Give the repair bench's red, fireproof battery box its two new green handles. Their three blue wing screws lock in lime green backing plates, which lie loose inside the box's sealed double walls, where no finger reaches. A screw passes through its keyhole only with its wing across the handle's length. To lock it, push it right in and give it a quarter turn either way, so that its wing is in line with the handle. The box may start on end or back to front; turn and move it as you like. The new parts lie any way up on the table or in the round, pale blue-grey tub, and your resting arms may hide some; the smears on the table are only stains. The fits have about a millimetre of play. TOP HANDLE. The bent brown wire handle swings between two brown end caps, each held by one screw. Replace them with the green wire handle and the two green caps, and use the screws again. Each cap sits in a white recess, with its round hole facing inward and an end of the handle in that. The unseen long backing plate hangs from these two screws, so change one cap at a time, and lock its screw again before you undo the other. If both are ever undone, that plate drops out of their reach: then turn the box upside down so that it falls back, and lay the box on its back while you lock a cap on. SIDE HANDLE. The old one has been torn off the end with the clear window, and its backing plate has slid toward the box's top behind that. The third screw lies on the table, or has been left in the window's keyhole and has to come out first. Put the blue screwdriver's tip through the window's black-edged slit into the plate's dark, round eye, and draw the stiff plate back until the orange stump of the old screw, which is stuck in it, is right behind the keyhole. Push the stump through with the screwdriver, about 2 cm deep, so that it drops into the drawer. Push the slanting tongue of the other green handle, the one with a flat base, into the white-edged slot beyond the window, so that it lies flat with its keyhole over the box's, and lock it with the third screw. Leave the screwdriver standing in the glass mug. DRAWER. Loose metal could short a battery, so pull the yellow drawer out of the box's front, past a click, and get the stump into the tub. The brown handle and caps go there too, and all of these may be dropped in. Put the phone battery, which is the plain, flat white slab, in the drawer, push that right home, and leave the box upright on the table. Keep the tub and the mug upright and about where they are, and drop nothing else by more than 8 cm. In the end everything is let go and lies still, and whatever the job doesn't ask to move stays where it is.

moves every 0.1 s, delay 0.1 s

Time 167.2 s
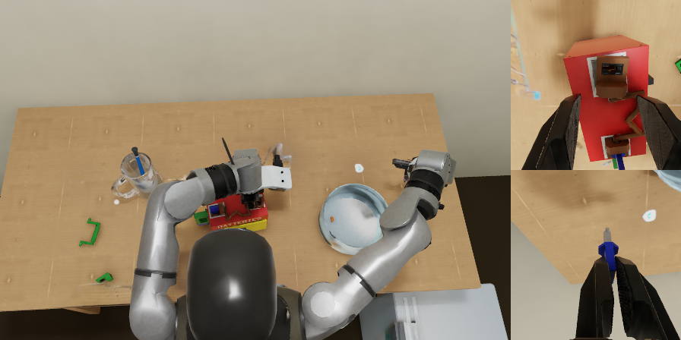C567 R594723342507594534402500519006e565667295 L502729325507600497505496400043e471664304

L502509498
L501504498
L501502498
L501502497
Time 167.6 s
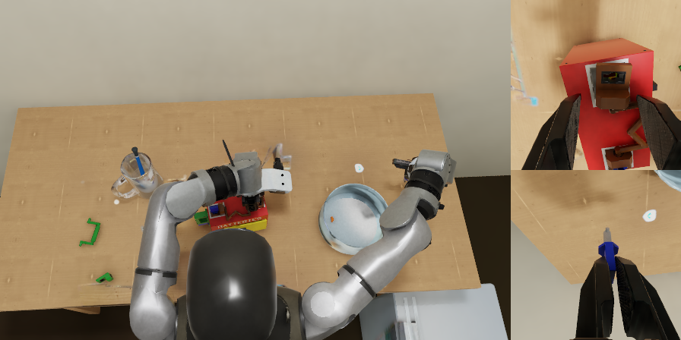C567 R594723342507594534402500519006e565667295 L502731325507600497505497400043e471666304

L501502497499500499460
L501502497499500499460
L501502497499500500472
L500501498499500500476
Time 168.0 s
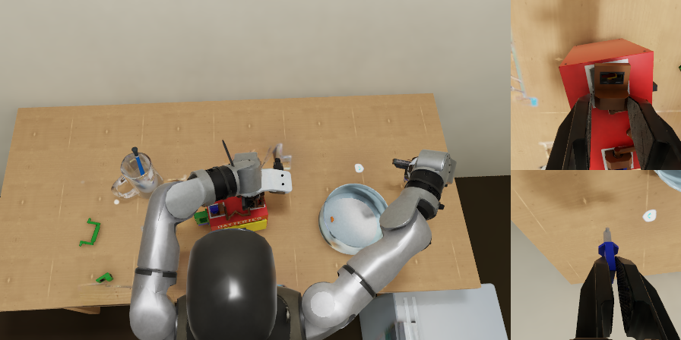C567 R594723342507594534402500519006e565667295 L502731325508600497505497400025e471666304

L500501499499500500476
L500501499499500500476
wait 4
L500499500
L500496500
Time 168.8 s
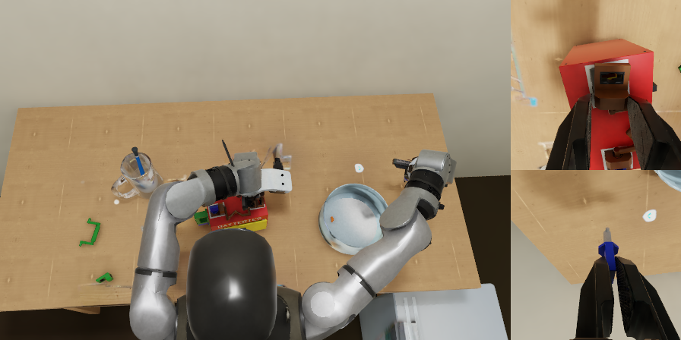C567 R594723342507594534402500519006e565667295 L502731325508600496505496400025e471666304

L500497500
L500497500
L503497501
L506496501
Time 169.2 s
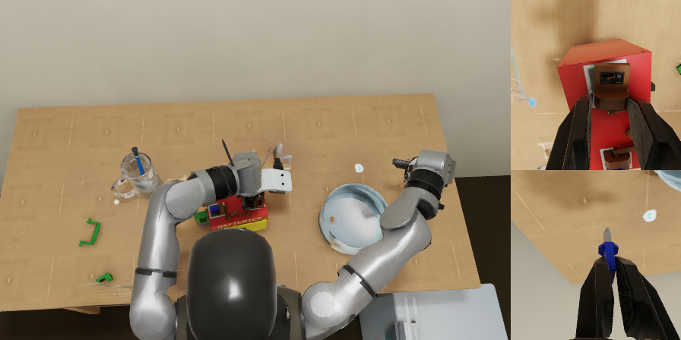C567 R594723342507594534402500519006e565667295 L503731325508600496505495400025e472666304

L508496501
L508496501
L508488504
L509480504502499499490
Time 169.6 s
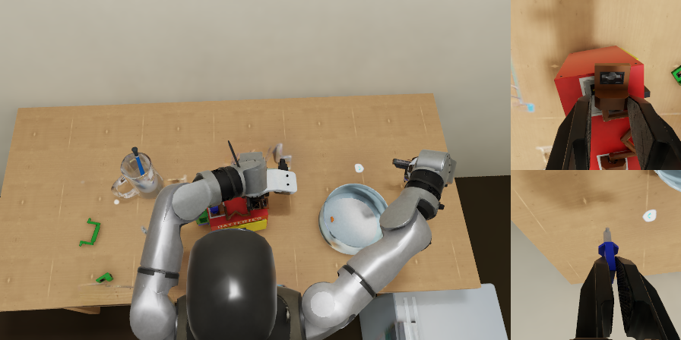C567 R594723342507594534402500519006e565667295 L506730324508599494504493400025e474666303

L519482503504497493490
L529490498504496487490
L547499491505494479490
L558504487505494473490
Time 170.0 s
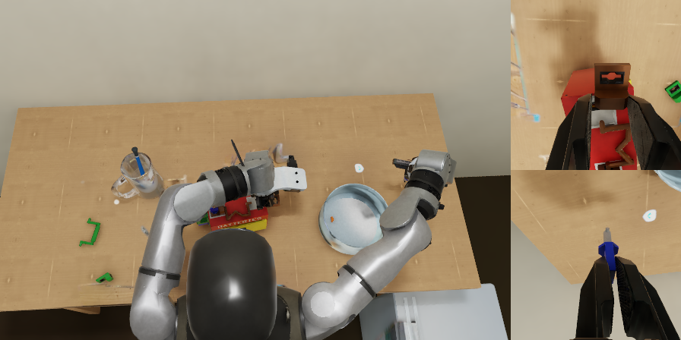C567 R594723342507594534402500519006e565667295 L515728324521598499507498400025e475668303

L567505485506493469490
L572502485507493466490e500544501
L567499487507493468490e504544497
L560495492507494471490
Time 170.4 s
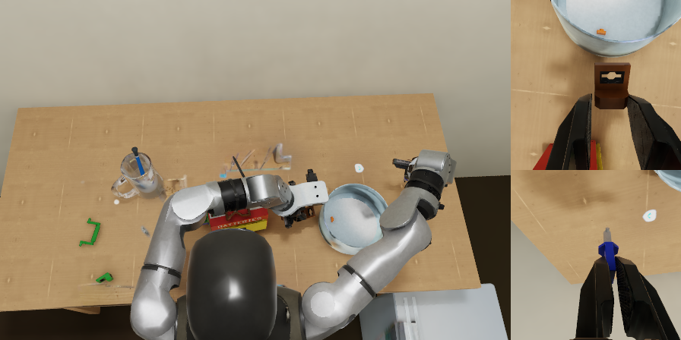C567 R594723342507594534402500519006e565667295 L538734317553584507516498401025e475680303

L549492498508495476490
L540494497507496480490
L528494500505496486490
L520495501504498490490
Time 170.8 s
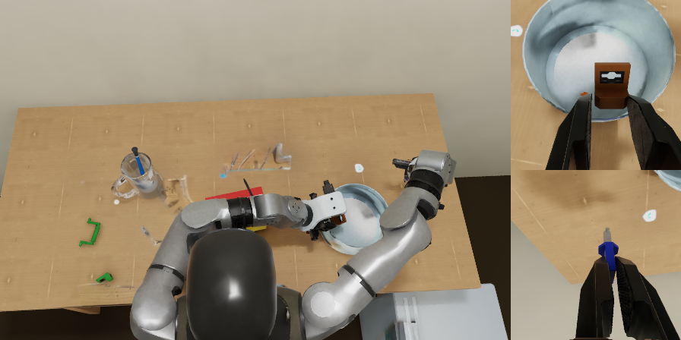C567 R594723342507594534402500519006e565667295 L552735316571569516522500403025e478690301

L511496500503499495522
L506496500502500497522
L503496500502501499518
L502496499
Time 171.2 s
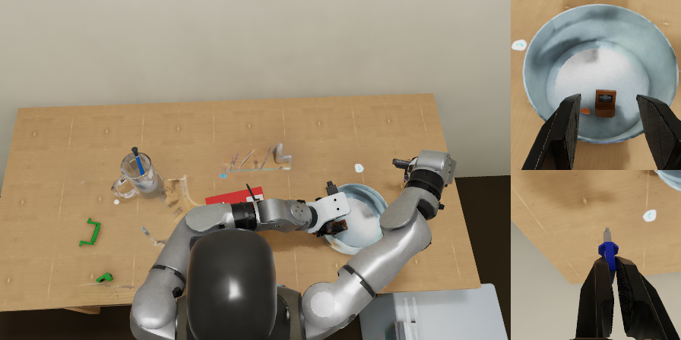C567 R594723342507594534402500519006e565667295 L554735316573566519524501403046e479692300

L502496498
L502495498
L502496499
L502497499
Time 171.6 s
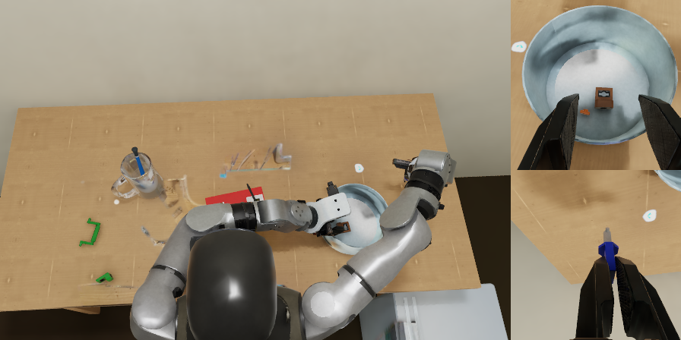C567 R594723342507594534402500519006e565667295 L555734316573565519523502403046e479692300

L501498500
hold
hold
hold
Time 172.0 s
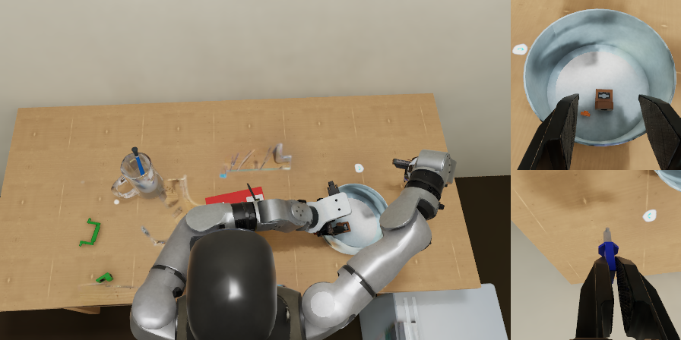C567 R594723342507594534402500519006e565667295 L555734316574565519523502403046e478691300

hold
L491498501499500503506
L482497502498499506506
L466493503497500512500
L453492503495500517500
L441489502494500521500
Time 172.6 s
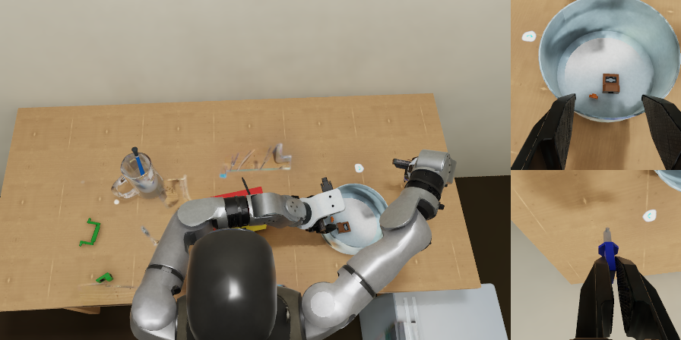C567 R594723342507594534402500519006e565667295 L544731318565574519523504403052e474686303

L435488500493500523500
L433488501493500524500
L434488500493501524500e481474503
L440490500493500522500e484477500
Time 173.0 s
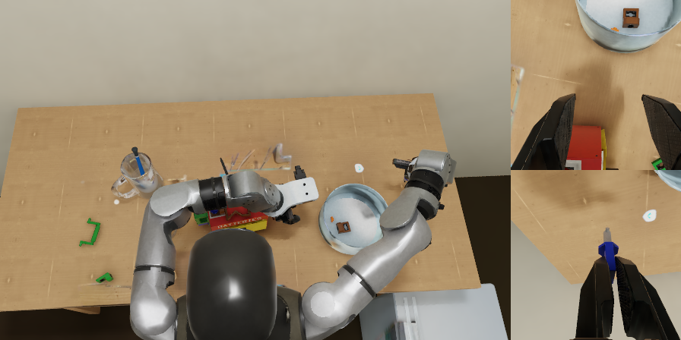C567 R594723342507594534402500519006e565667295 L521726320541590514522505403052e465676305

L445491502494500520500
L455492503495499516500
L460496504496499514500
L471498504497498510500
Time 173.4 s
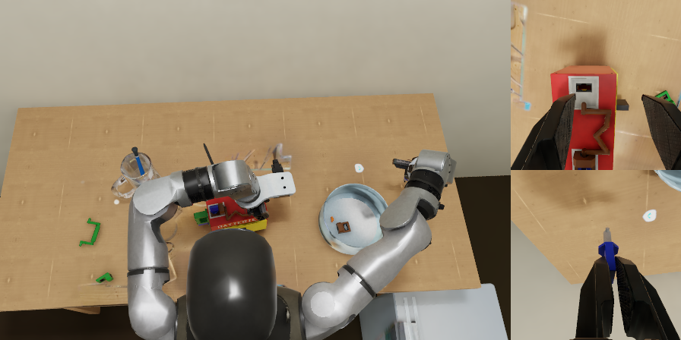C567 R594723342507594534402500519006e565667295 L505722320523597507520502402052e461668305

L479499504499498508500e496483496
L488500503499498504500e498487497
L493501501
L496503500
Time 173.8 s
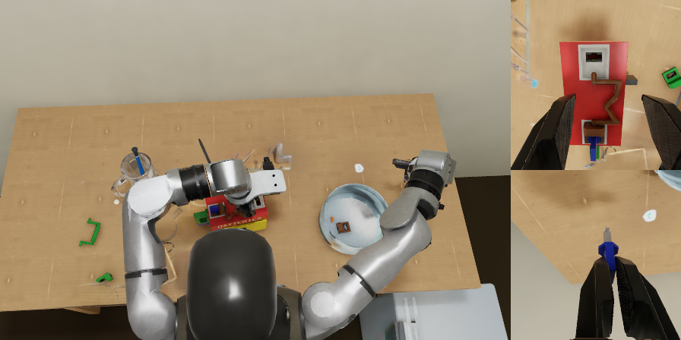C567 R594723342507594534402500519006e565667295 L500721320516599506520503402052e460664304

L498501501
L498501502
L498500502
L499500502
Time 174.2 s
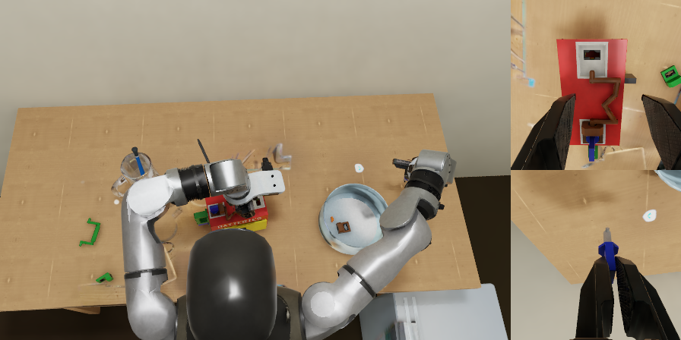C567 R594723342507594534402500519006e565667295 L500721320516599506520502402052e460664304

hold
hold
hold
hold
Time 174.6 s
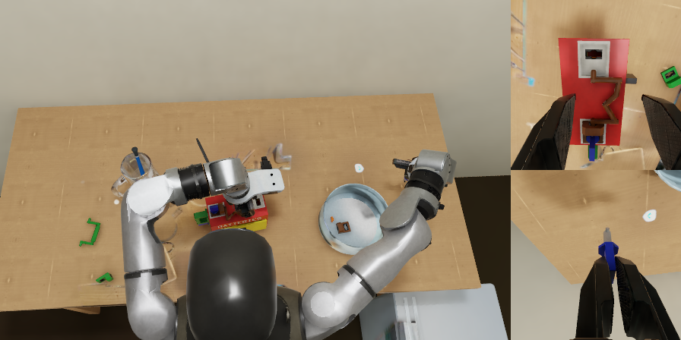C567 R594723342507594534402500519006e565667295 L500721321516599506521502402052e460665304

L500509500500501500500
L500518500500503500500
L501523500
L502522501501503501500
L502517501
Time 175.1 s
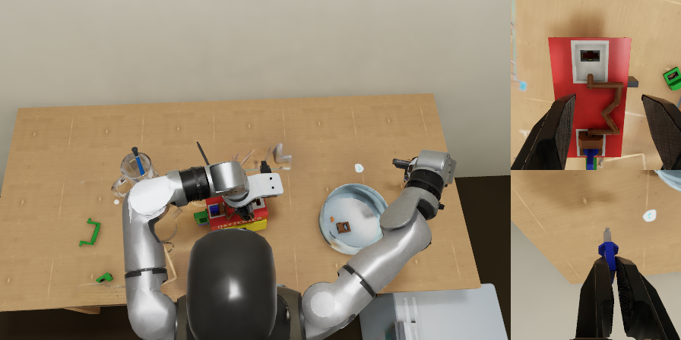C567 R594723342507594534402500519006e565667295 L500728320517599503519500402052e460668305

L501514502
L500508502
L501504502
hold
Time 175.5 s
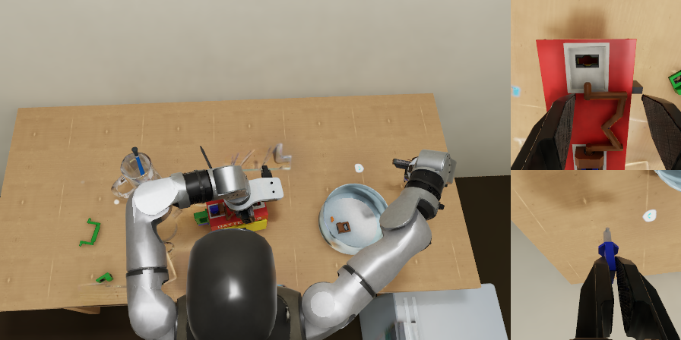C567 R594723342507594534402500519006e565667295 L500731320516599503519500402052e460670305

hold
L500500500501501500460
L500500500501501500460
L500500500501501500462
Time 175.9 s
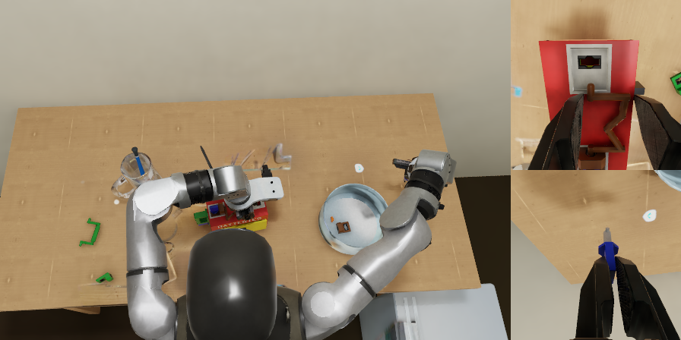C567 R594723342507594534402500519006e565667295 L500732320516599504519501402033e460670305

L500500500500500500468
L500500501500500500468
L500500500500500500468
hold
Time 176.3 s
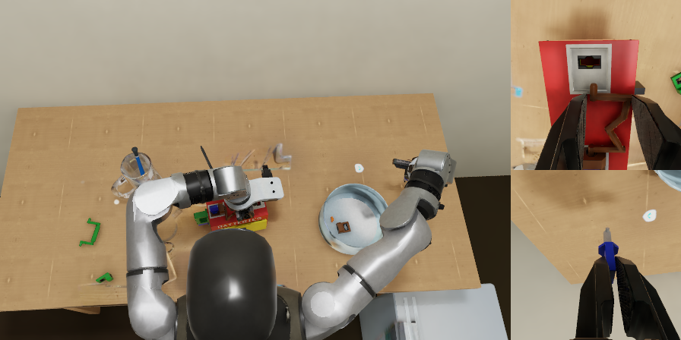C567 R594723342507594534402500519006e565667295 L500732320516599504519501402033e460670305

hold
hold
hold
L504500501
L508499501
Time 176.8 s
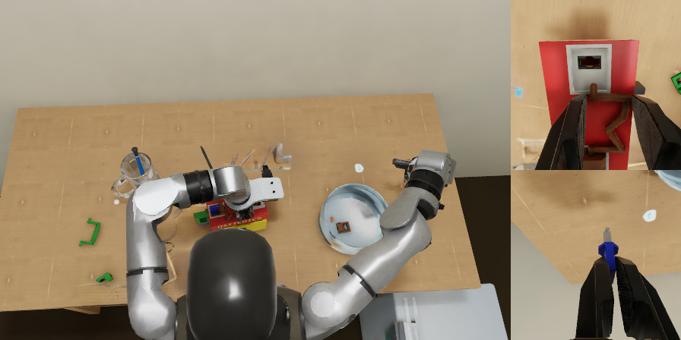C567 R594723342507594534402500519006e565667295 L500732320516599504519501402033e461671305

L511499502
L510499503
L508489503
L505480503
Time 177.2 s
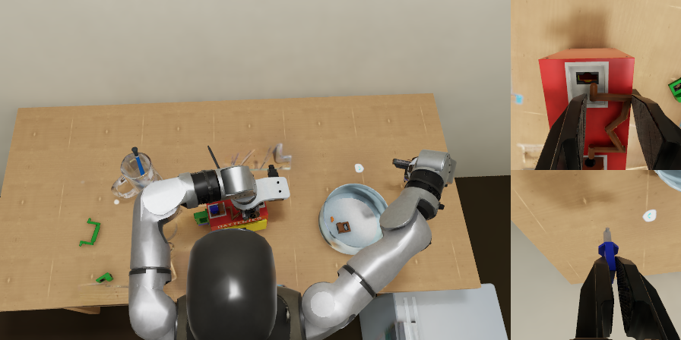C567 R594723342507594534402500519006e565667295 L504731321516599504518501402033e464670305

L514475501501499495490
L525475497501499489490
L538483495502499481490
L546489494503500477490
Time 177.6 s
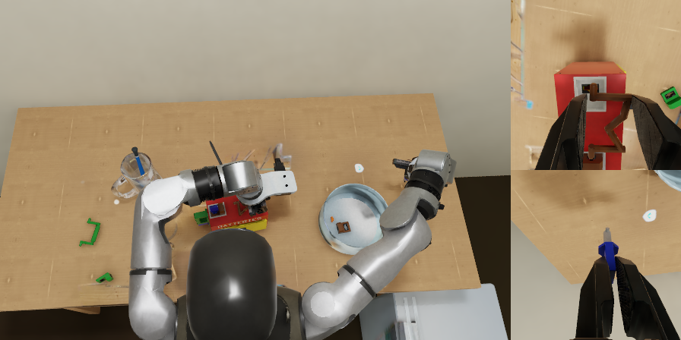C567 R594723342507594534402500519006e565667295 L511724322526596508520503402033e465669305

L559494492505500470490
L569493491506500465490
L573491490507500462490
L573488493508500462490
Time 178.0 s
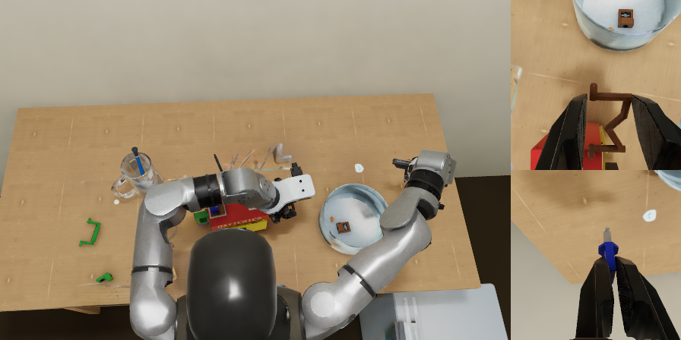C567 R594723342507594534402500519006e565667295 L532725319559580513521500402033e466680305

L565487496508499466490
L558488497508499469490
L546491500507499475490
L539493499506499479490
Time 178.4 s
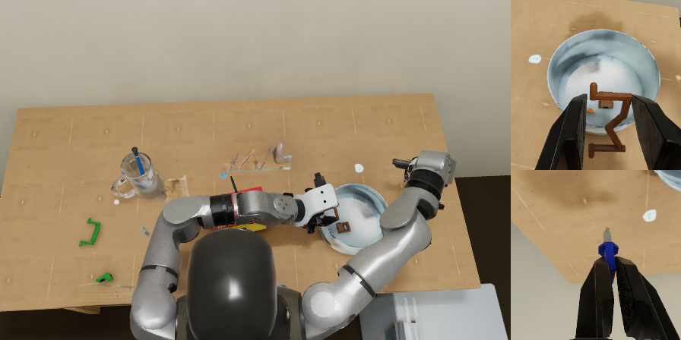C567 R594723342507594534402500519006e565667295 L553724318583552521524500403033e471692302

L528494498505501485490e516519488
L519496499504501490490e511515490
L510496500503501494522
L506495499502501496522
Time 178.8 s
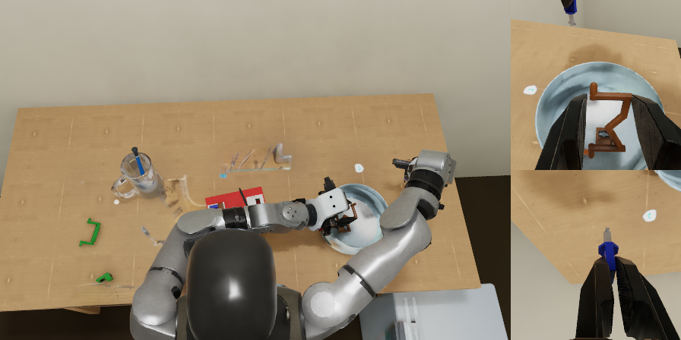C567 R594723342507594534402500519006e565667295 L560725318588540524525502403036e475698299

L503495496500502498518
L503496495
L503496494
L503497495
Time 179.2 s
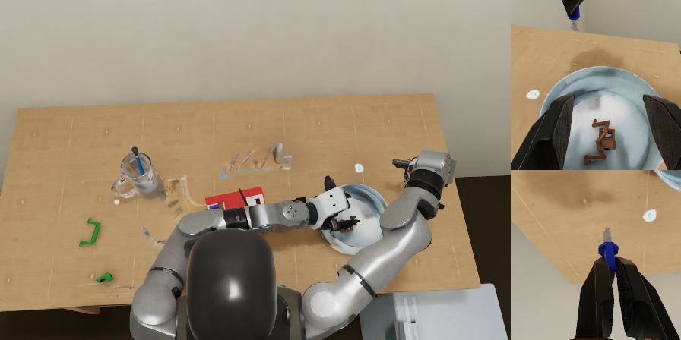C567 R594723342507594534402500519006e565667295 L560724319589539524525502403054e476698298

L503497496
L502497496
L501498498
hold
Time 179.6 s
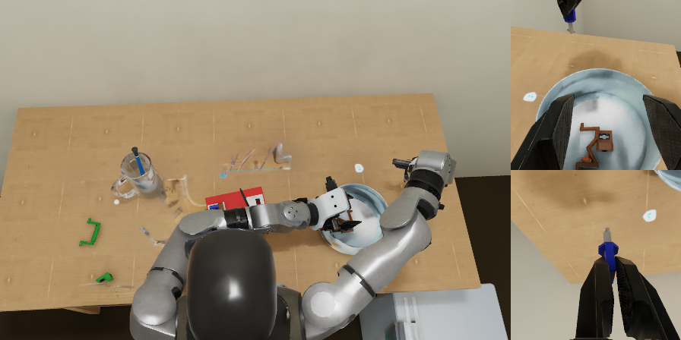C567 R594723342507594534402500519006e565667295 L561723318590538522523502403054e476698298

hold
hold
L492502499
L484503497
L467506490500498500500
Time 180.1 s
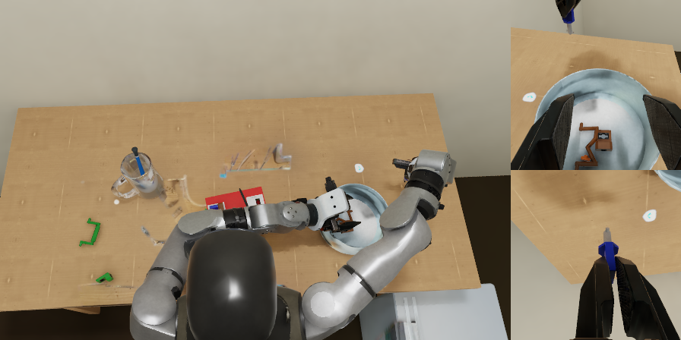C567 R594723342507594534402500519006e565667295 L558723318589538523524502403054e471699298

L454509484499497500500
L443509478498492500500
L438507475498487500500
L436506473497483500500e443521467
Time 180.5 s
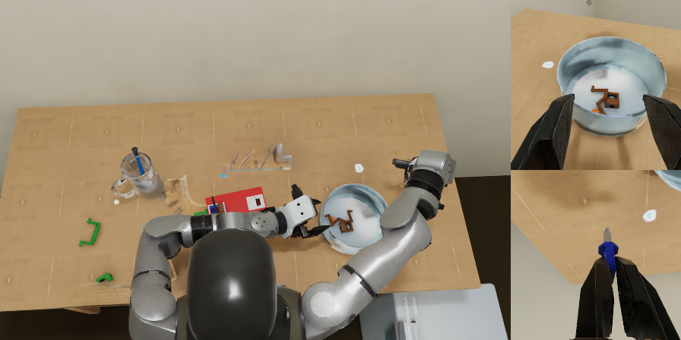C567 R594723342507594534402500519006e565667295 L537728314585540534537501407054e454704294

L434505475497480499500e445519458
L433503480499478500500
L433500483501477500500
L435500481499477498500
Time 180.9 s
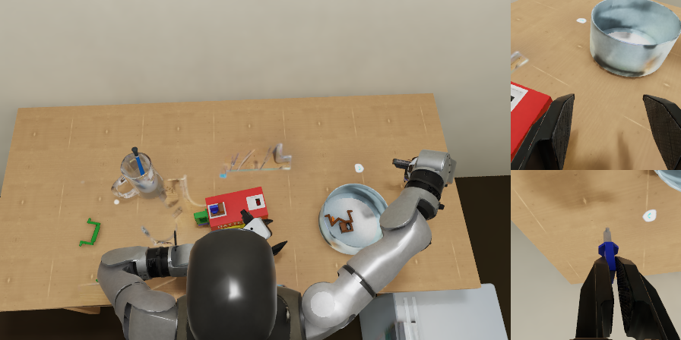C567 R594723342507594534402500519006e565667295 L512733306571545555561499421054e434706278

L435503480499477498500
L435502481499477498500
L435502481499477498500
L435502482498477497500e481459457
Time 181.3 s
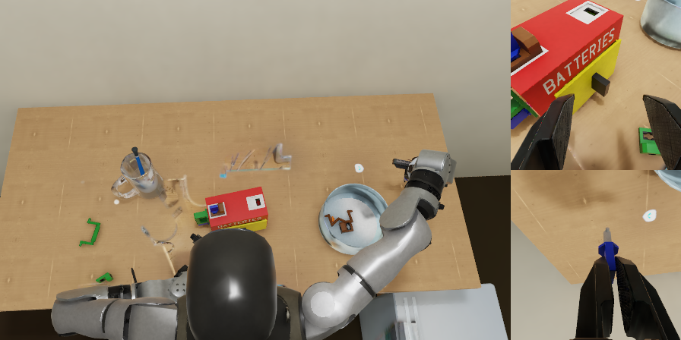C567 R594723342507594534402500519006e565667295 L486736299550548572583499444054e421697260

L434504482498477497500e489462466
L432505485499476499500
L430505486500476500500
L428508482498475500500
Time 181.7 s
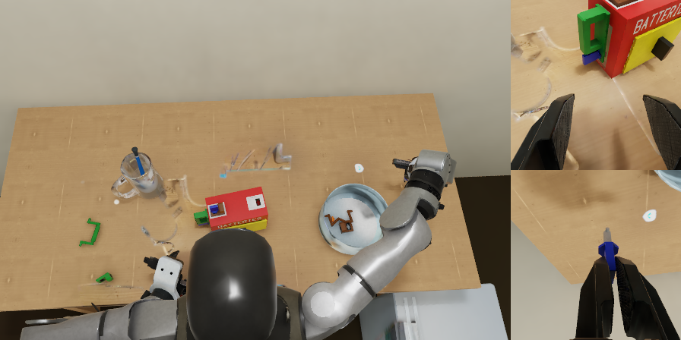C567 R594723342507594534402500519006e565667295 L462738294527549583596498471054e417685250

L426511479497475500500
L426514478495472500500
L426517477493469501500
L435519477492465502500
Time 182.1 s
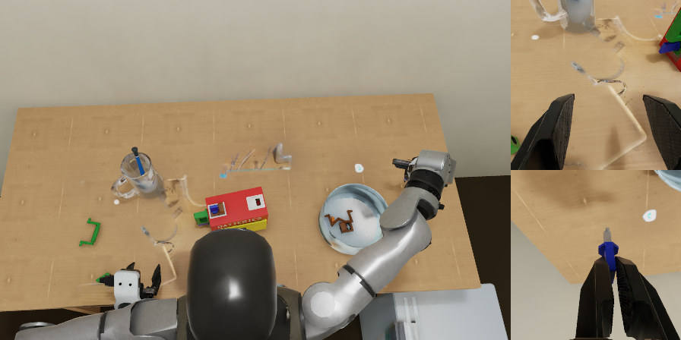C567 R594723342507594534402500519006e565667295 L438740290499549587600497503054e418682247

L441521476490462502500
L453520477490465502500e503507486
L460518478490469502500e503507487
L474514482492478502500
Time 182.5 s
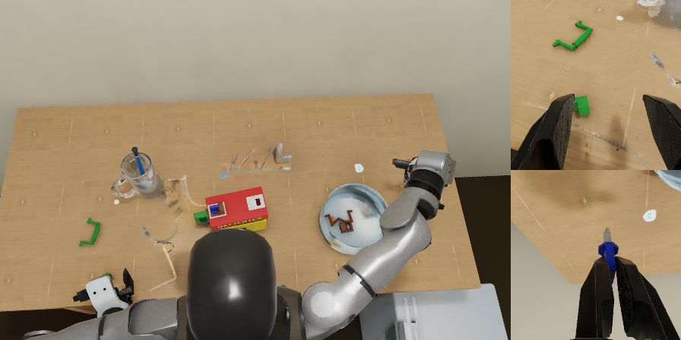C567 R594723342507594534402500519006e565667295 L422746285463554576590499544054e418685244

L483510487494486502500
L491508486494493502500
L496506487495497501500
L498506488495499501500
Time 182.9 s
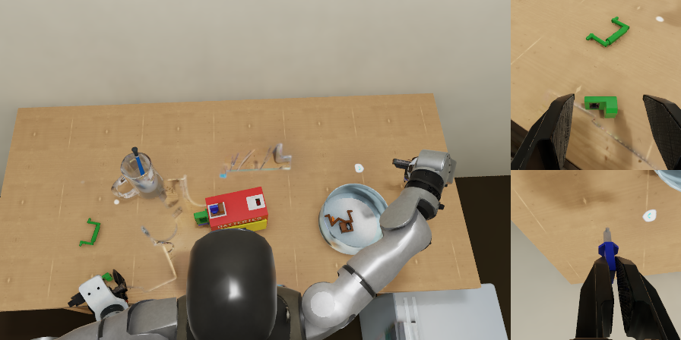C567 R594723342507594534402500519006e565667295 L418747285453554570583500555054e419686242

L499505488495500500500
L499505487495500501500
L499505487495500501500
L500504491496501500500
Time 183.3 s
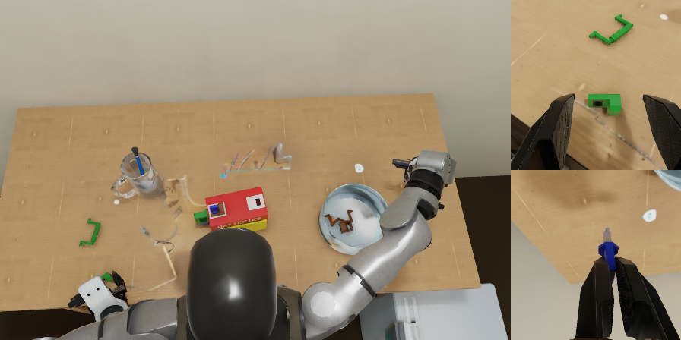C567 R594723342507594534402500519006e565667295 L418748283453556568583502556054e419686242

L500503494
L499502496
L499501498
hold
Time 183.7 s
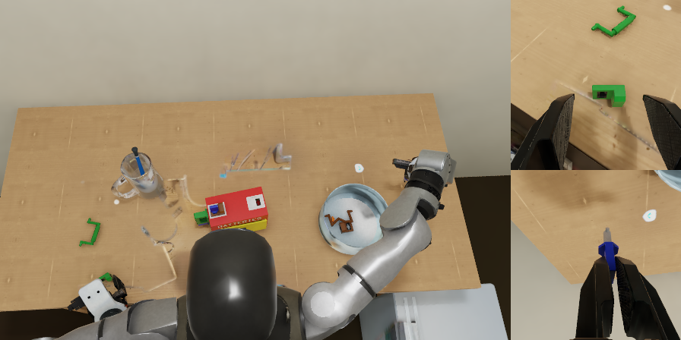C567 R594723342507594534402500519006e565667295 L418748282454557568584503555054e419686242

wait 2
L499506503500499500493
L498512506500498499493
L497516508499499499495
L496517507
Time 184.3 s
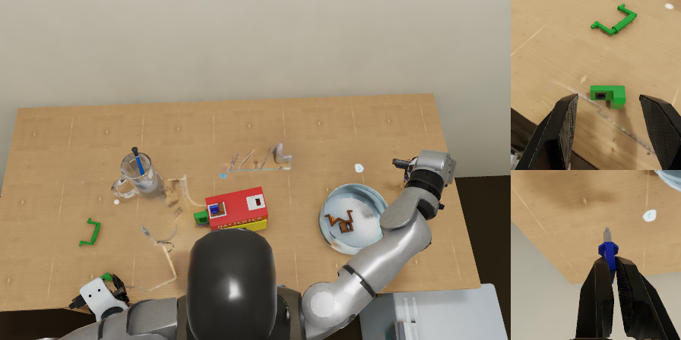C567 R594723342507594534402500519006e565667295 L418751284453558567583502556047e419688242

L496515505
L497512504
L497508504
L498507503
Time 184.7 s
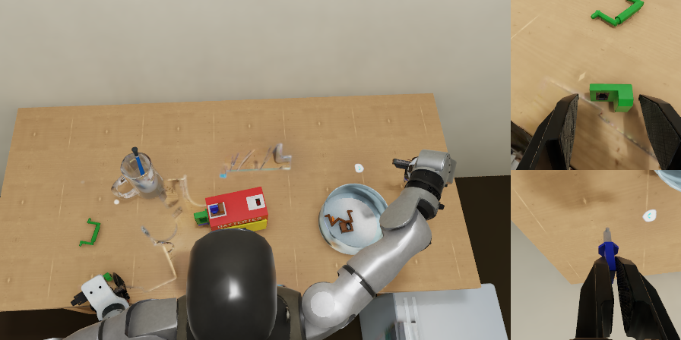C567 R594723342507594534402500519006e565667295 L416756285453558566583502556047e420691242

L499504503
L499502502
L500500502
hold
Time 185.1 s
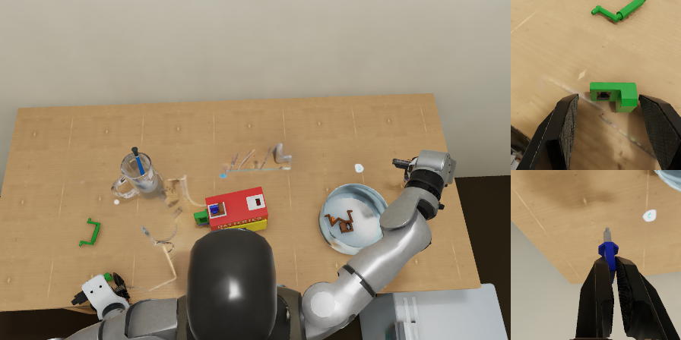C567 R594723342507594534402500519006e565667295 L416757285453559566583503556047e420692243

hold
L500500502
hold
L499499503
L499499504
L500499503
L500499502
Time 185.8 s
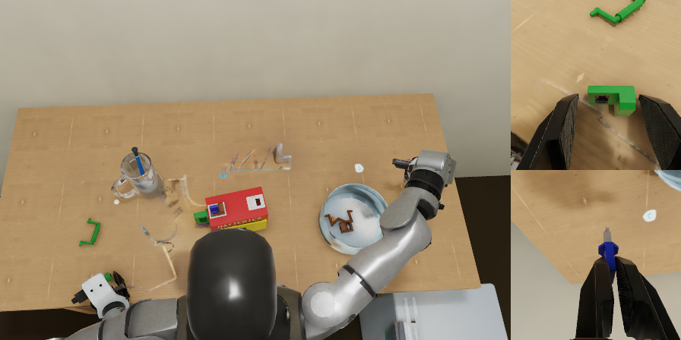C567 R594723342507594534402500519006e565667295 L416757286453558566583503556047e420692243

L500499501501500500460
L500499501501499500460
L499499501500499500468
L500499501500500500469
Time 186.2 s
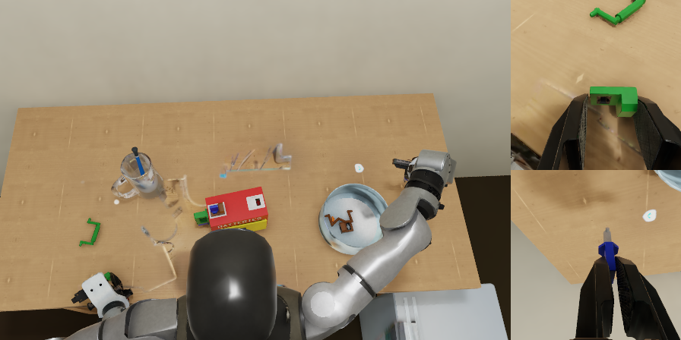C567 R594723342507594534402500519006e565667295 L416757286453558566583502556032e420692243

L500499500500500500469
L500500500500500500469
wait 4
L500491500
L500483500
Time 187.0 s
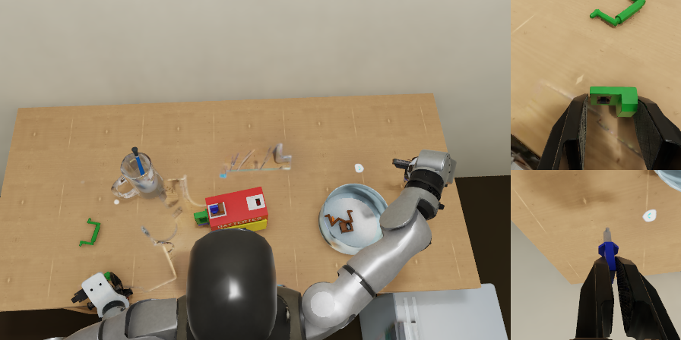C567 R594723342507594534402500519006e565667295 L416756286453558566582503556032e420690243

L511471504504511497490
L523465510509522493490
L533460514512533490490
L538458515513538488490
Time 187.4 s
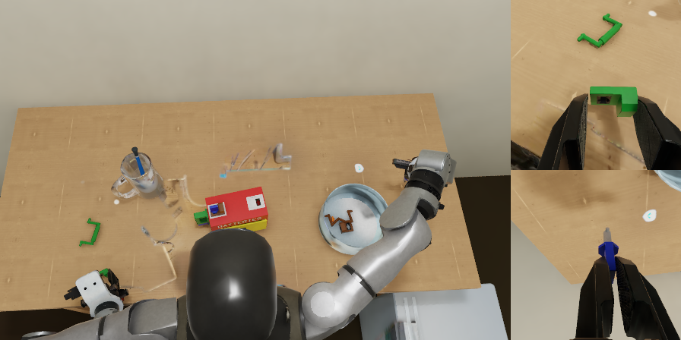C567 R594723342507594534402500519006e565667295 L420745289471555578593496537032e418682246

L539456514514540487490
L538457512513539487490
L536457511513539488490
L534458510513539488490
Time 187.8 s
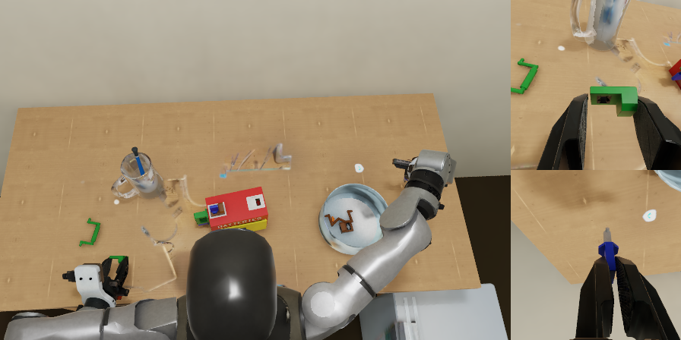C567 R594723342507594534402500519006e565667295 L434729294523542588597479484032e417672252

L533462509513538490490
L532465511514538492490
L532476510514540497490
L530484509514540500490
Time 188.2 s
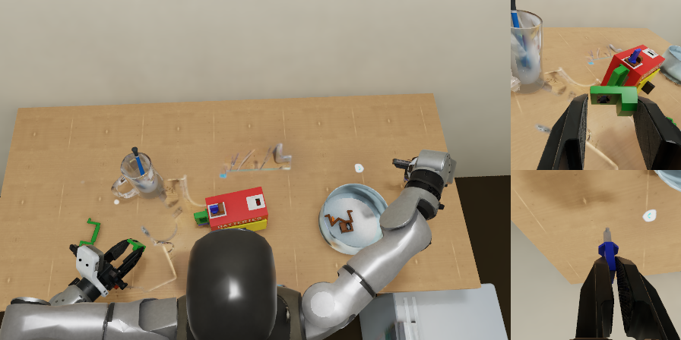C567 R594723342507594534402500519006e565667295 L445716298567522571575477438032e418669256

L529493509515540504490
L530498508515541507490
L529502508516540512490
L527504509517539515490e501540512
